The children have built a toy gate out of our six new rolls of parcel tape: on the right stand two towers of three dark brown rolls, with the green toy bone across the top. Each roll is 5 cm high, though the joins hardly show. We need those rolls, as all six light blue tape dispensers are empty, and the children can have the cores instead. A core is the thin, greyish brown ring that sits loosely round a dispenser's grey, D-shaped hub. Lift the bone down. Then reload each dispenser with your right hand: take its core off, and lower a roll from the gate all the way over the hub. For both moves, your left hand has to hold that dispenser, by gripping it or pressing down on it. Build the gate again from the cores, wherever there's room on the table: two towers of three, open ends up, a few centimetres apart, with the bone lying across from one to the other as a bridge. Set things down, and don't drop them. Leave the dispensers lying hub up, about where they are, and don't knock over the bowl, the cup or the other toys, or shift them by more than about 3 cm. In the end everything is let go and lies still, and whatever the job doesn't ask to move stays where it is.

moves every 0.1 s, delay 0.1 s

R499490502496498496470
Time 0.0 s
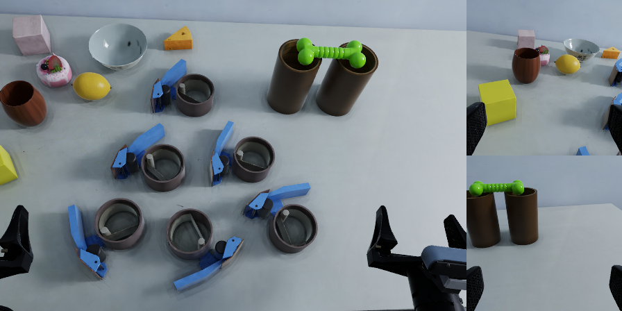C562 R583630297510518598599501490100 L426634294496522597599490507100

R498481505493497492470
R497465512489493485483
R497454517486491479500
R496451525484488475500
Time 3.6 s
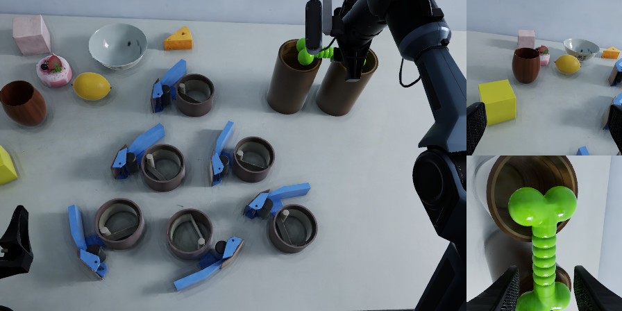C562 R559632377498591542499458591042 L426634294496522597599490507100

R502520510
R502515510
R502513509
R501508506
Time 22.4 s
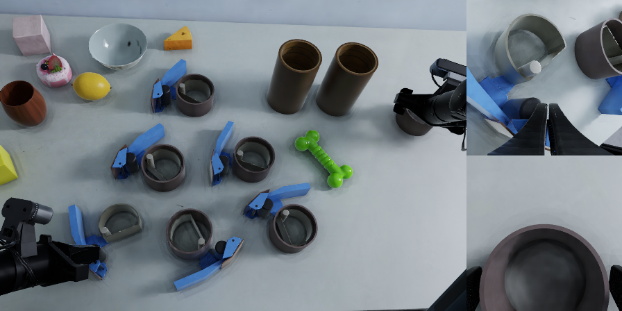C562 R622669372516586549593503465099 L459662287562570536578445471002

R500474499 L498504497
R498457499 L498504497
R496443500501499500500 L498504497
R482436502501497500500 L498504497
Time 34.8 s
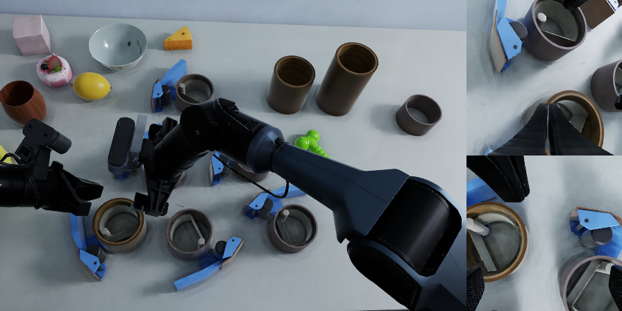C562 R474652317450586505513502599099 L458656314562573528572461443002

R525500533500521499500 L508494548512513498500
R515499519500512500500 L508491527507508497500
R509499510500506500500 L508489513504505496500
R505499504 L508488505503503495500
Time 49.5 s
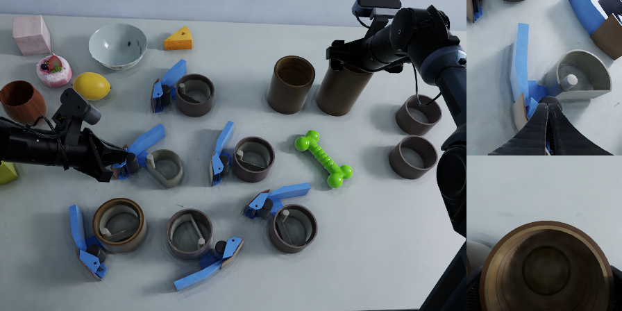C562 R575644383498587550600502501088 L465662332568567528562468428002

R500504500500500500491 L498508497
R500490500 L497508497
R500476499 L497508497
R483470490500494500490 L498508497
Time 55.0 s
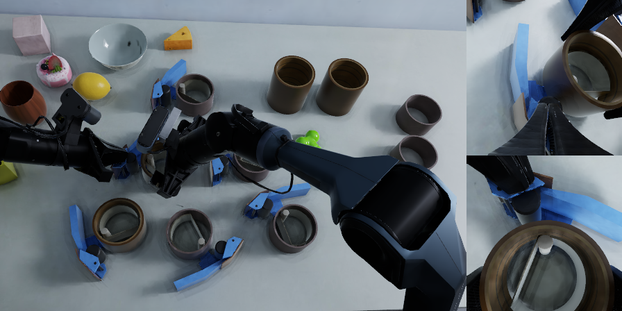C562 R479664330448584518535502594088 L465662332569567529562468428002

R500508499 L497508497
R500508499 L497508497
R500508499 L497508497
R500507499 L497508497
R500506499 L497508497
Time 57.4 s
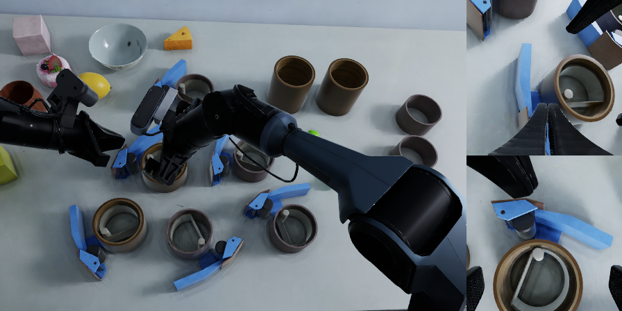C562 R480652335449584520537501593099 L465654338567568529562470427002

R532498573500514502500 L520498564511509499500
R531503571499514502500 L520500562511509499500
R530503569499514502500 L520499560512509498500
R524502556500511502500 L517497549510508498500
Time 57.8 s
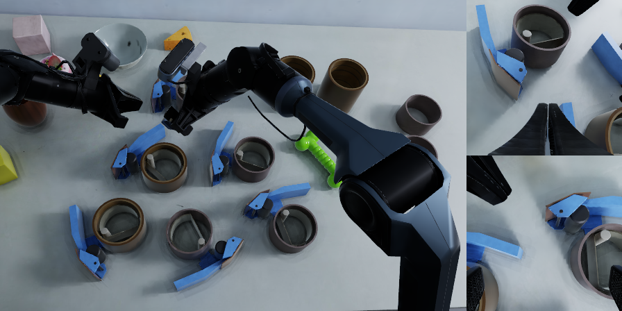C562 R488651359450582529551501586099 L471655359569565531556479420002

R520501543500508501500 L514495537508506498500
R512501523499504500500 L509493519505504498500
R506500509 L505491508503503499500
R503500502 L503491501502503499500
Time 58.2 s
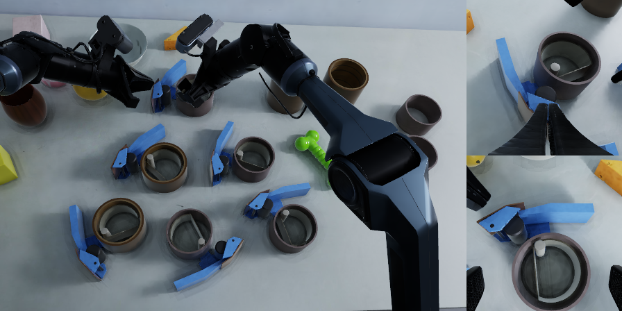C562 R494652373452581534559501581099 L474657371571562532552484416002

R502499500 L503490500502502499500
R502499500 L502491500
R502499501 L502491500
R502499501 L502491500
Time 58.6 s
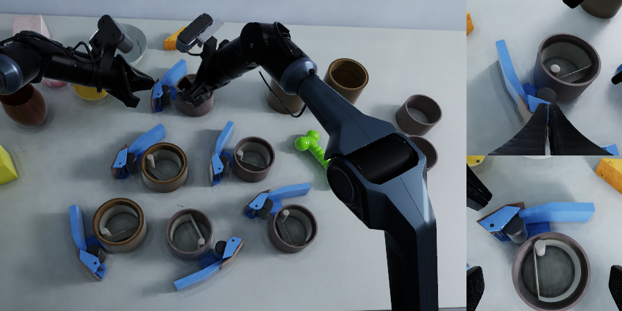C562 R494652373452581533559502581099 L474657371572562532551484416002

R502500501 L501493500
L501495500
L500496500
L500496500
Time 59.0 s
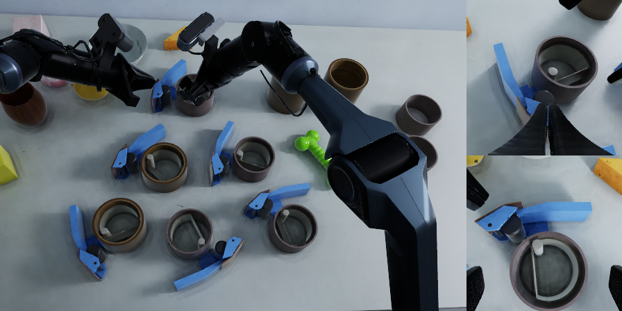C562 R494652373452581533559502581099 L475656371572561531550484415002

L500497500
hold
hold
hold
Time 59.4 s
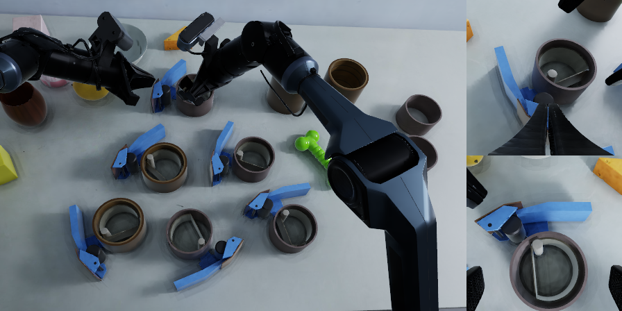C562 R494652373452581533559502581099 L475655371572561532550485415002

hold
R496510503 L505506501
R493519507 L510512502
R492526508 L510516502
R492528507 L507520503
R493525506 L502523503
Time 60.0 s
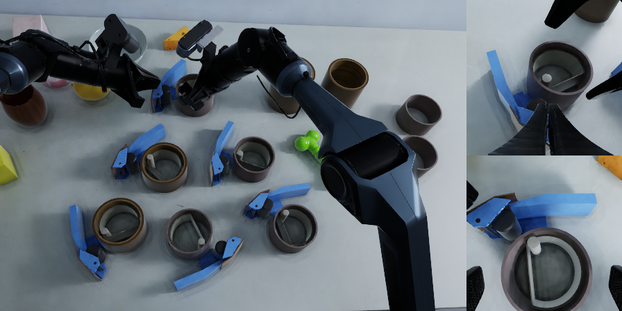C562 R494659375453582532559503580099 L478656371573561531549486414002

R494523504 L499525503
R496520501 L498526502
R496517500 L498527501
R496510500 L498521501
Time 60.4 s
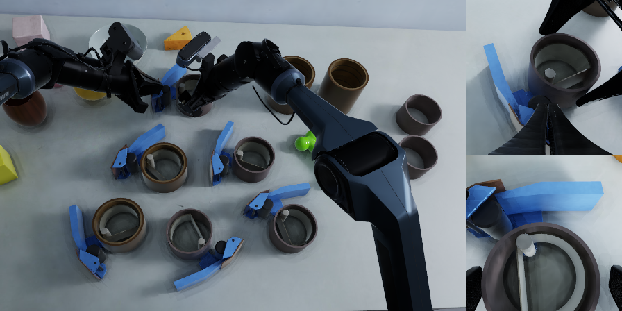C562 R493666376453582533560502580099 L478661371573560532549486414002

R496504500 L498515501
R496501500 L498513501498498501500
R497500500 L498513500497498501500
R497500500 L498513500497498501500
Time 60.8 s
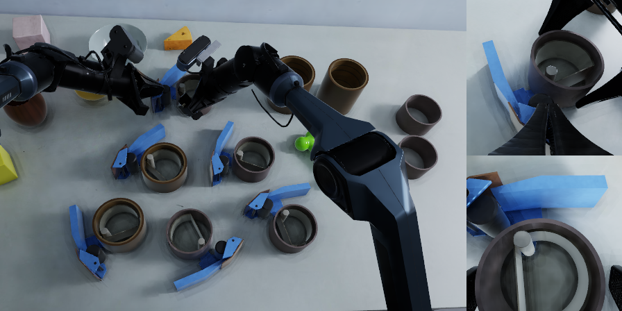C562 R493668376453582533560502580099 L478662372574560532549486414002

R497500499 L498512500497499501500
R497500499 L498512500
R498501499 L498511499
R498500499 L498510498
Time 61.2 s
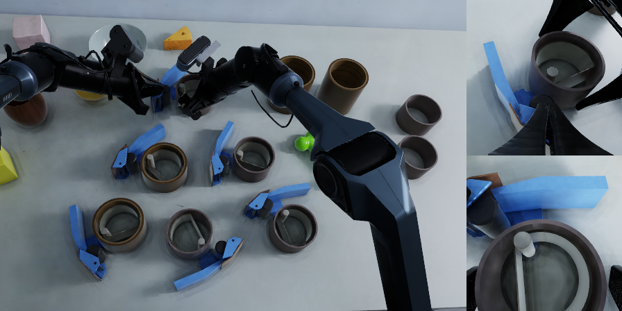C562 R493668376453582533560502580099 L479662372574559532549486414002

L498509498
L498509498
L498510498
L498509498
L498509498
R500499500500500500474 L498509498
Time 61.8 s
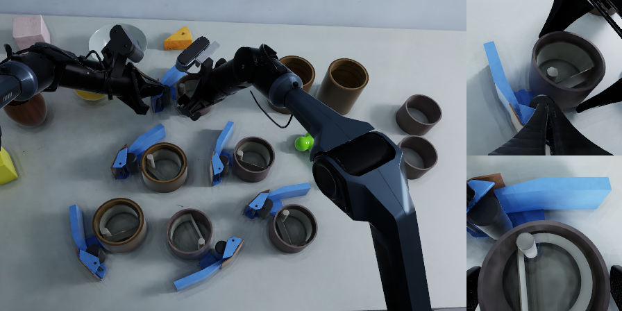C562 R493668376452581533559502580099 L479662372574559532549486414002

R500499501501500500474 L498510498
R500499500500500500485 L498509498
R500500500500500500493 L498509498
R500499500500500500493 L498509498
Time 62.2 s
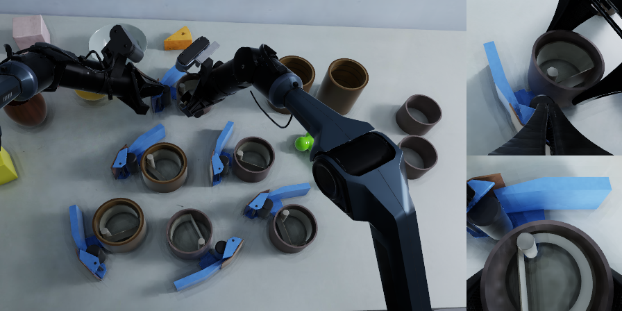C562 R492668376452581533559502580080 L479662372574559532549486414002

R500499500500500500493 L498509498
R500488500 L498509498
R500476500 L498509498
R500464499 L498509498
R500453500 L498509498
R503443500501501500490 L498509498
R505438499 L498509498
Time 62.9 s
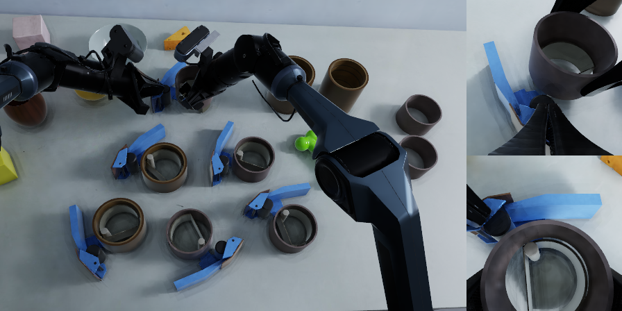C562 R492660376452582533559503581081 L479662372574559532549486414002

R529448497501508500490 L498509498
R552461496500515500490 L498509498
R573477497500521499490 L498509498
R586488502500525499490 L498510498
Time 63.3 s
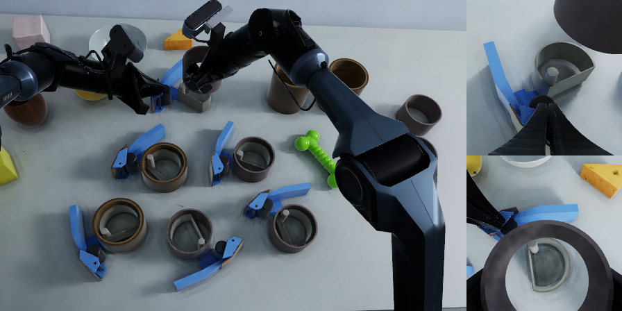C562 R500644373454581536565503576081 L479662372574559532549486414002

R591492502501526500490 L498509498
R590492501501526500490 L498509498
R589490500501526500490 L498509498
R588490500501526500490 L498509498
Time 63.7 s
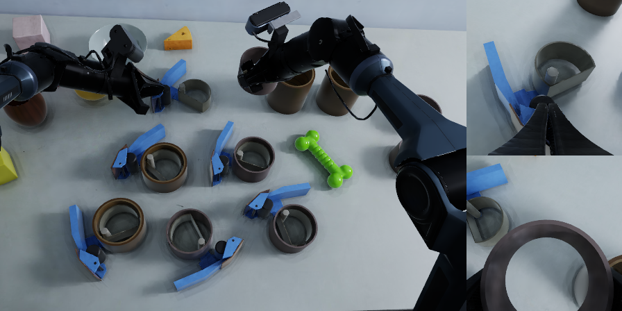C562 R528643374467582546584503555081 L479662372574559532549486414002

R588491499501526500490 L498509498
R588491498501525500490 L498509498
R589492497501525500490 L498510498
R589492497501525500490 L498509498
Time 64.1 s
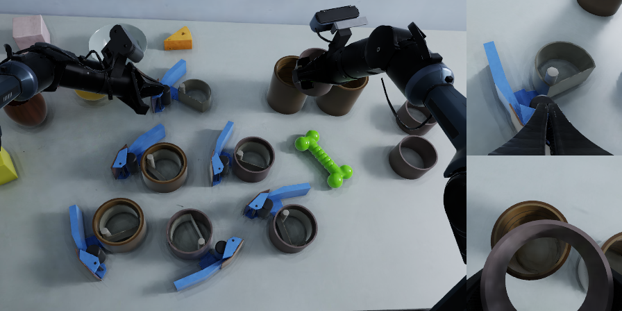C562 R556641374481583553596503529080 L479662372574559532549486414002

R589493496500526499490 L498509498
R588493496500526499490 L498509498
R588500495500525500490 L498509498
R587507494500525500490 L498509498
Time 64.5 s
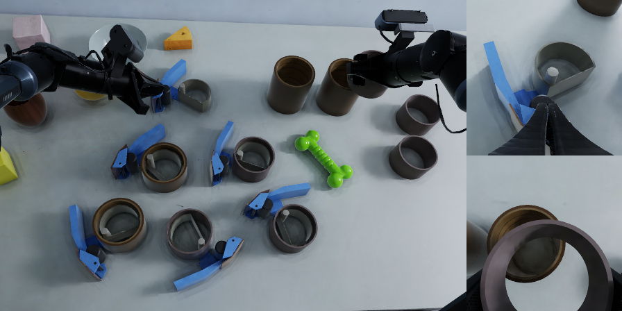C562 R585640373497583556600503501080 L479662372574559532549486414002

R584515495500524500490 L498509498
R582524496499523500490 L498510498
R567525498499519500490 L498510498
R554520499500515499490 L498509498
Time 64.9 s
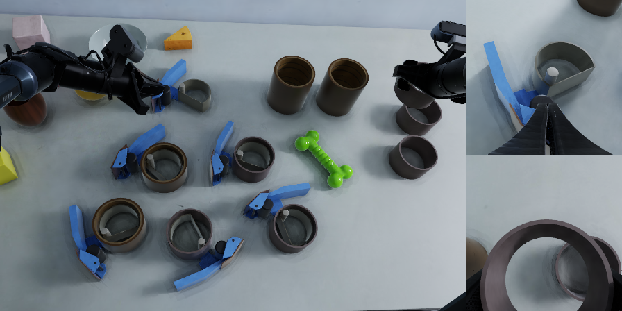C562 R611645371510584554597504475080 L479662372574559532549486414002

R533508501501509499490 L498509498
R517501503501505499490 L498509498
R508497503 L498509498
R506497503 L498510498
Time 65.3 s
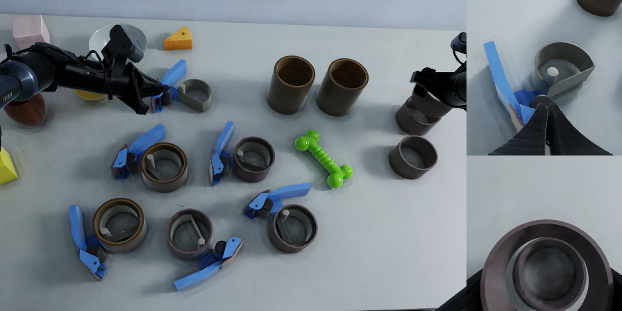C562 R621649371516584552594504465080 L479662372574559532549486414002

R505498502 L498509498
R505498502 L498509498
R504499501 L498509498
R503499500 L498509498
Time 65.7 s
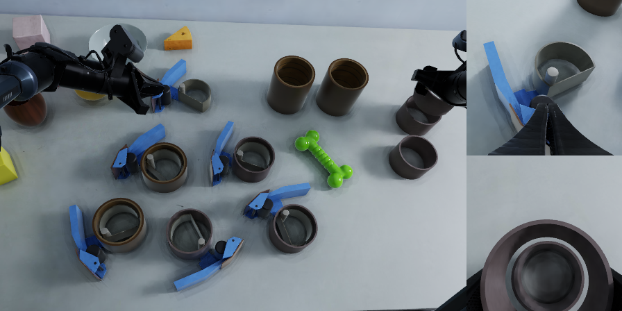C562 R622649372517584552594504465080 L479662372574559532549486414002

L498509498
L498509498
L498510498
L498509498
R499506499 L498509498
R497511499 L498510498
R497516499 L498509498
R498519499 L498509498
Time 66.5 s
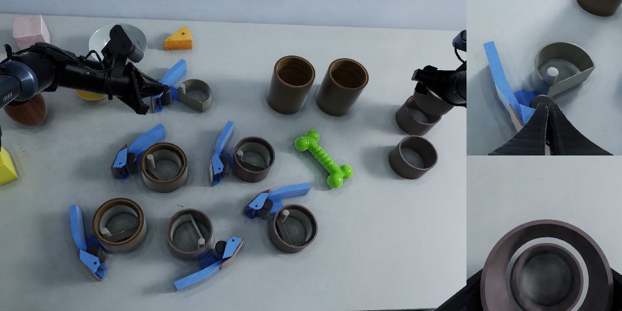C562 R622650372517583553593503464080 L479662372574559532549486414002

R499520499 L498510498
R499519499 L498509498
R498514499 L498509498
R498508499 L498510498
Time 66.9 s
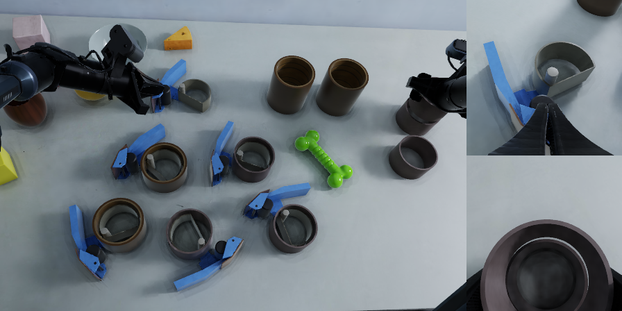C562 R622655372517583552593503464080 L479662372574559532549486414002

R498504499 L498509498
R499503499 L498509498
R499503499 L498509498
R499503499 L498509498
R498503499 L498509498
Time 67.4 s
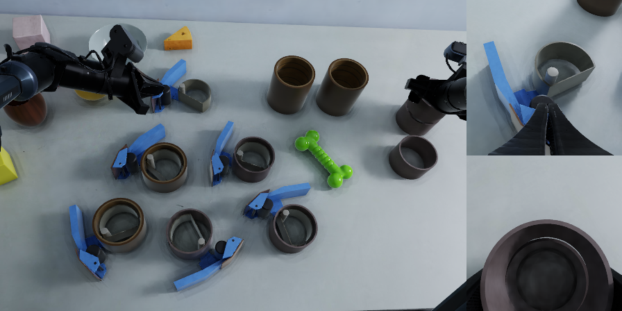C562 R622656372517583552593503464080 L479662372574559532549486414002

R499502499 L498510498
L498510498
L498509498
L498509498
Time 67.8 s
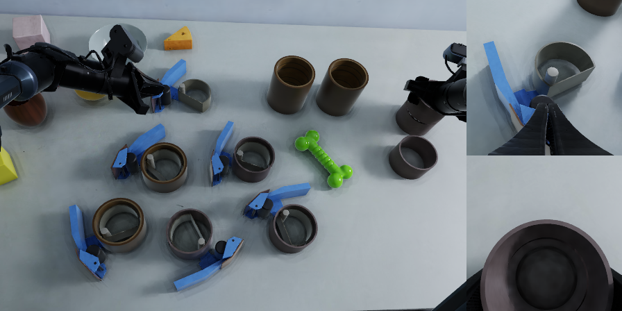C562 R622657371517584552593503464080 L479662372574559532549486414002

R499500500500500500520 L498509498
R499500500500500500520 L498509498
R499500500500499500513 L498509498
L498510498
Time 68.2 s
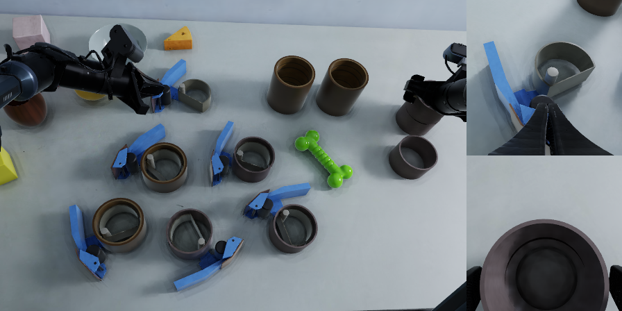C562 R622657371517583552593503464098 L479662372574559532549486414002

L498509498
L498509498
R500485500 L498509498
R500471499 L498510498
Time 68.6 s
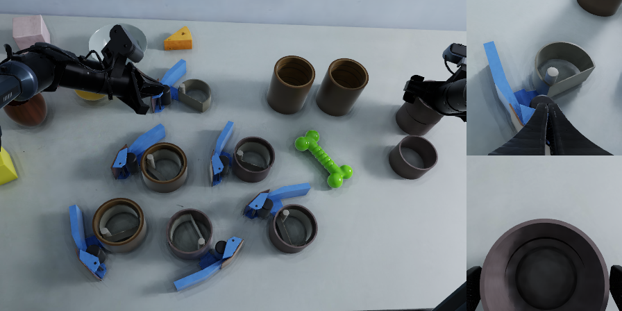C562 R622657371517584552594503465099 L479662372574559532549486414002

R498454499 L498510498
R496440500 L498509498
R470453504501496500500 L498509498
R443472506501493500500 L498509498
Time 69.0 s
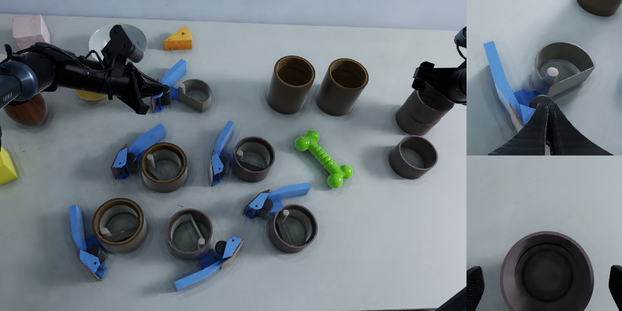C562 R621645372516584552594503465099 L479662372574559532549486414002

R424489508500490499500 L498509498
R417497508499489499500 L498509498
R418500508499489499500 L498509498
R420499509500489499500 L498509498
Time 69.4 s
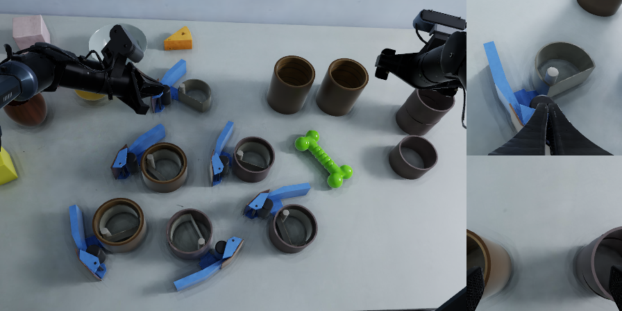C562 R597641375510584554597503477099 L479662372574559532549486414002

R420499509500489499500 L498509498
R420500509500489500500 L498509498
R421501510499490500500 L498510498
R422501510499490499500 L498509498
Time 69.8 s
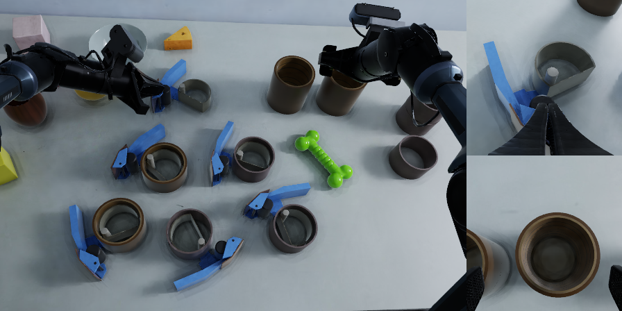C562 R569642377503584555600503491099 L479662372574559532549486414002

R437501508499492499500 L498509498
R451500506500494499500 L498509498
R474499503 L498509498
R492498502 L498509498
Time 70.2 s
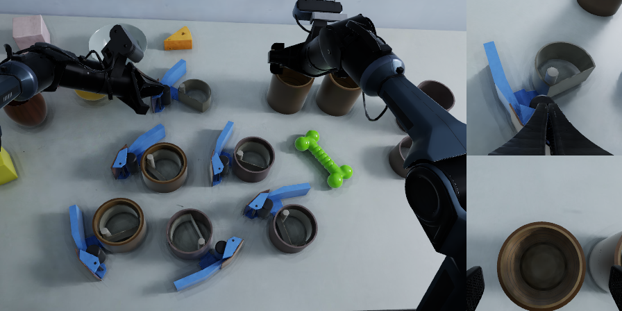C562 R547643379497584555600503501099 L479662372574559532549486414002

R501498501 L498510498
R503498501 L498509498
R503498501 L498509498
R503498501 L498509498
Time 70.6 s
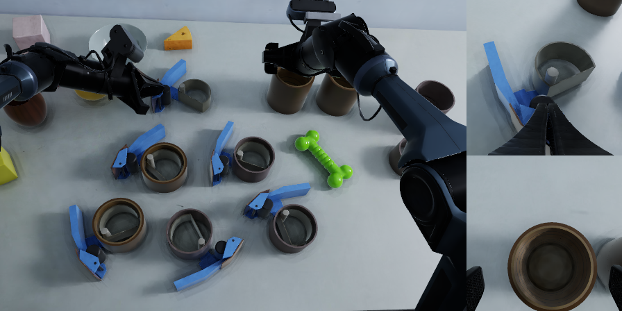C562 R545643379497584555600503502099 L479662372574559532549486414002

R502498501 L498509498
R501498501 L498509498
L498509498
L498509498
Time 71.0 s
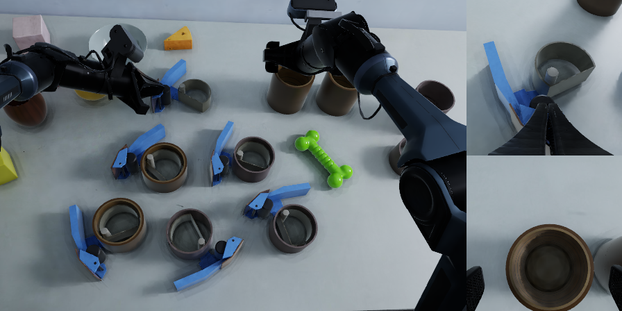C562 R546642380498584555600502501099 L479662372574559532549486414002

L498510498
L498510498
R501509505 L498509498
R502517511 L498509498
R503524512 L498509498
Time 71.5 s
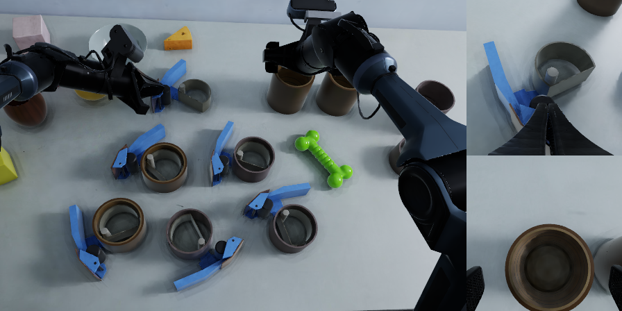C562 R546644380498584554600502501099 L479662372574559532549486414002

R503526511 L498510498
R502524507 L498510498
R501525503 L498509498
R501522501 L498509498
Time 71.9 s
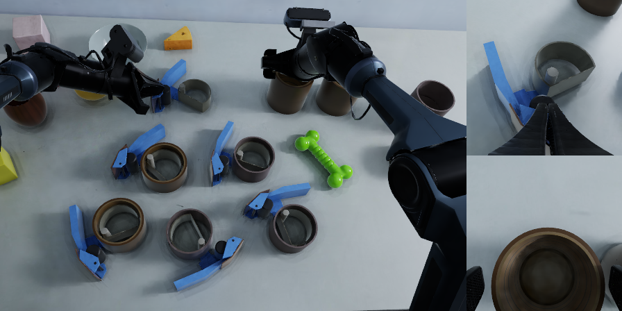C562 R546652383498584554600502501099 L479662372574559532549486414002

R501518501 L498509498
R501511501 L498510498
R501506501 L498509498
R501503500500500500479 L498509498
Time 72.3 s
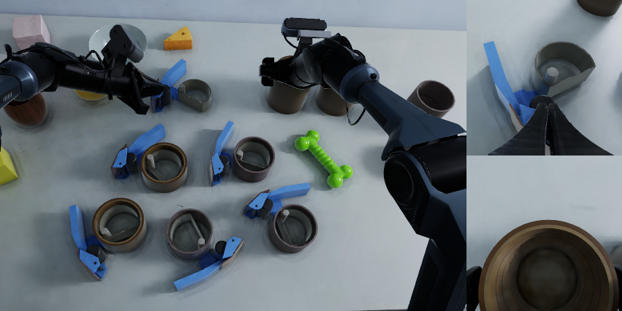C562 R546657383498584554600501501099 L479662372574559532549486414002

R501502500500500500479 L498510498
R501502500500500500489 L498509498
R501502500500500500491 L498509498
R501502499500500500491 L498509498
